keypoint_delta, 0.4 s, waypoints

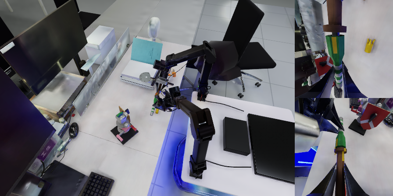R 81 901 766, -29 65 -70, -95 -14 27, 17. L 51 904 646, -74 62 26, 61 78 -12, 18. Camera 1023, 0 79 62, 100 0 0

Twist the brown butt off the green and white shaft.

R500495498483504512516509503 L499499500491488502513516498
